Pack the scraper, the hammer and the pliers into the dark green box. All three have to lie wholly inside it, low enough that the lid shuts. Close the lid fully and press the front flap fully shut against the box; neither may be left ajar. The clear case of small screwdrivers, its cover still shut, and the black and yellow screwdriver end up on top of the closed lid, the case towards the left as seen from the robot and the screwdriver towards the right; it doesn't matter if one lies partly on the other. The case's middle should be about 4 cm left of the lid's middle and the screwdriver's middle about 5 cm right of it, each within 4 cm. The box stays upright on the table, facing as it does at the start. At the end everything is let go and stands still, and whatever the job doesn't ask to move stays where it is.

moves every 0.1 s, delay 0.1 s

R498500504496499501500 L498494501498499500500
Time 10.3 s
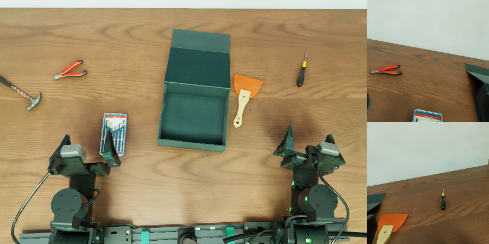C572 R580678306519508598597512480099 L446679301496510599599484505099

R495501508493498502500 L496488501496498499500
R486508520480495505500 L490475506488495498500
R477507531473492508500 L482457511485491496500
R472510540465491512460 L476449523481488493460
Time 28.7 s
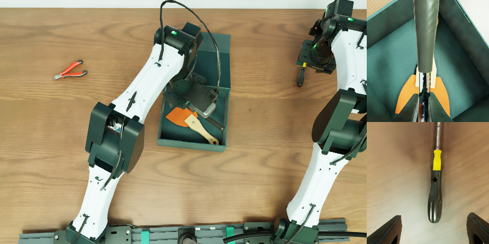C572 R600711369505599514595499468055 L511701325530591472434498425008

L492540504499500502493
L489541508500501502493
L490546504505500509493
L490553500508499516493
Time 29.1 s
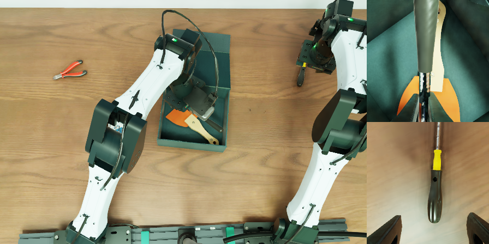C572 R600711369505599514595499468055 L512709328531592476433503425008

L489546493508498521493
L492531492509498521493
L494517495507498515493
L491509499505497510493
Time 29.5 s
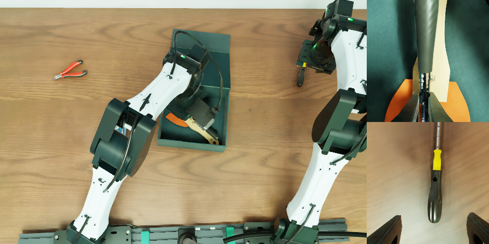C572 R600711369505599514595499468055 L511722327517597484432500427008

L491503501503497506493
L492501501502497505493
L493500500502498504493
L494500500502498503493
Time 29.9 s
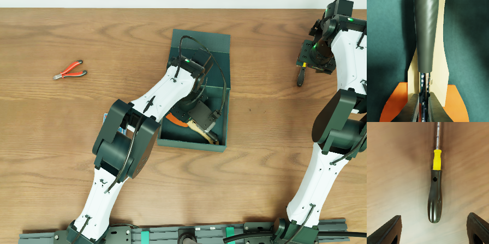C572 R600711369505599514595499468055 L511724326513598486433498426008

L495500500501498502493
L497500501
hold
hold
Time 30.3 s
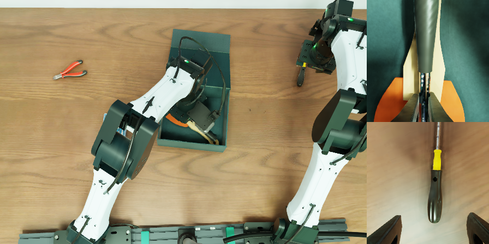C572 R600711369505599514595499468055 L510724326511599487434498425008

hold
hold
hold
L501499500500500500523
L501498500500500500523
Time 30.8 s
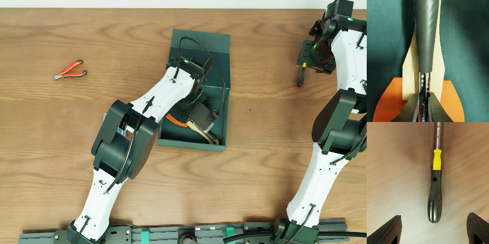C572 R600711369505599514595499468055 L509724326511599488434498425013

L503489504502500499516
L505481507503500498500
L503461506
L500444504501500499500
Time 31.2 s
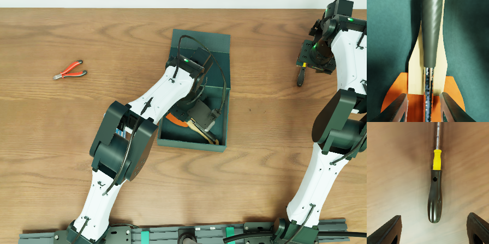C572 R600711369505599514595499468055 L510720327511599489434499425029

L483444506501495499500
L468453511502490499500
L444474520502482499500
L431488529503477498500
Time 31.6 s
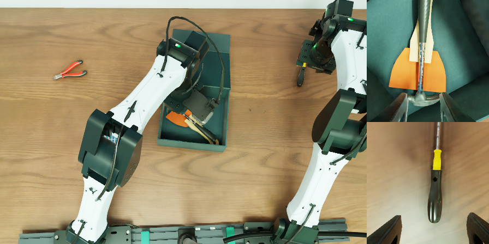C572 R600711369505599514595499468055 L504703328513599491439501421029

L424500529503474498530
L424505528503474498530
L426507528502475498515
L426507530503475498500
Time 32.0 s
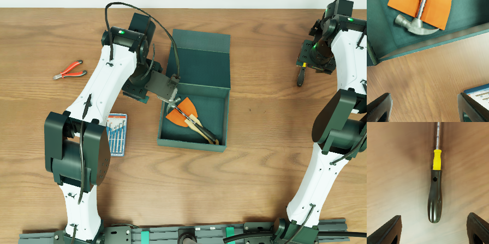C572 R600711369505599514595499468055 L478700339516599503464508407059

L426508531503475497500
L426509530503475497500
L426509529503475497500
L427510531504475496500
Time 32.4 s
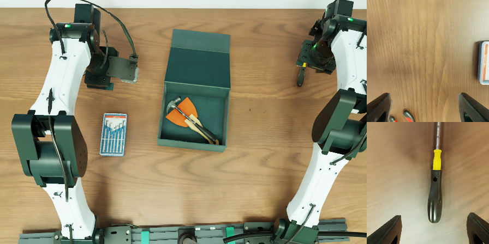C572 R600711369505599514595499468055 L452698349514598515492516402060

L427521530501475496500
L426532529499475495500
L430547528496475495500
L432557527494476494500
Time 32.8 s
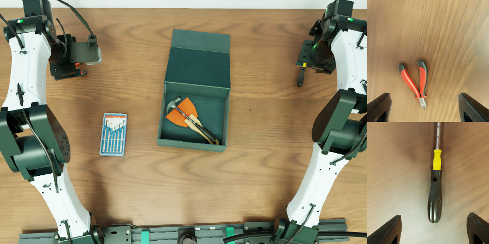C572 R600711369505599514595499468055 L426700359509596525520522405060

L452564519491482494500
L470568509488488494500
L490562502488494495500
L498556501489497495500
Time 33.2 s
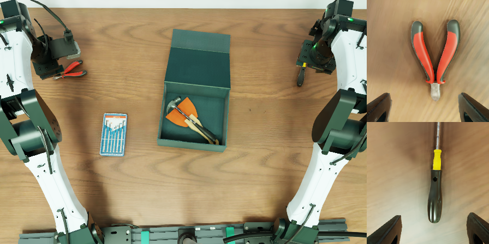C572 R600711369505599514595499468055 L410714366508598521538516409060

L499542498492498496500
L499532498494499497500
L500525497495499498500
L500523497495499498500
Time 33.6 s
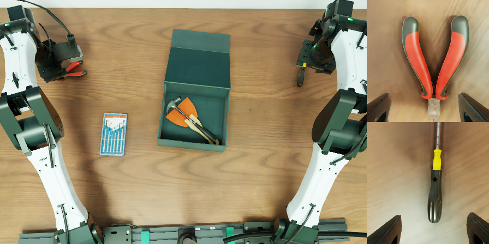C572 R600711369505599514595499468055 L410721367510598517540511409060

L500524496495499498500
L500524496495500498500
L501525495495500498500
L501522495495500498500
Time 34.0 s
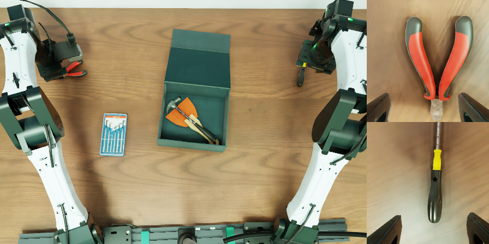C572 R600711369505599514595499468055 L409722367510598516540511409060

L501515496496500498500
L500506499
hold
hold
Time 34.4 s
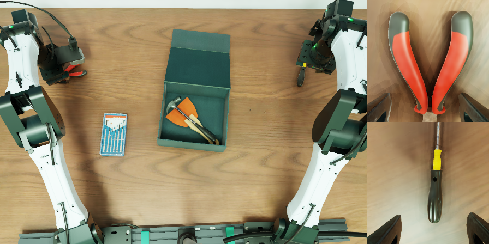C572 R600711369505599514595499468055 L410727366511599512541507409060

hold
L500501500500500500460
L500501500500500500460
L500501499500500500461
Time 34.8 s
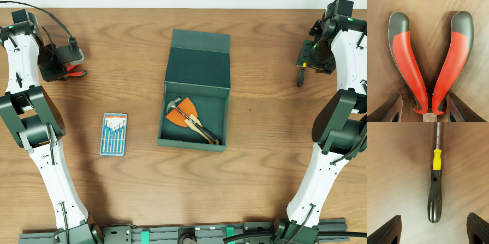C572 R600711369505599514595499468055 L410727366511599512541507409034

L500500499500500500473
L500501499500500500473
L500501499500500500473
L507492496501501500490
L514483492502502500490
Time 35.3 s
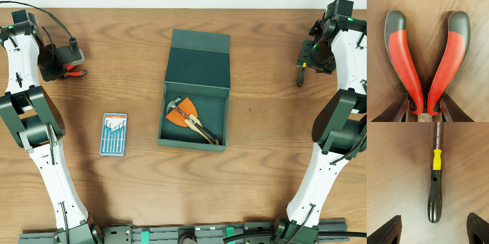C572 R600711369505599514595499468055 L410727366512599512541507409028

L537462485505505502490
L558440481508508503490
L576421485512511504490
L583409491516512504490
